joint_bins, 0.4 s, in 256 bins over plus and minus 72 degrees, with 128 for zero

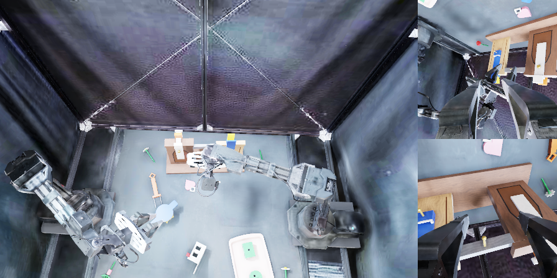R joints -19 15 -11 -6 69 -109, 178 -1 201, 19 23 -95, -6 97 23, 61. L joints -41 -17 24 50 77 74, -65 135 298, 47 -60 -65, 62 74 -24, 26. Camera -240 -37 1267, 44 1 -90, 4 -100 1

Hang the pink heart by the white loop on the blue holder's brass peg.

137 146 126 122 118 97 255 128 128 128 128 128 128 108
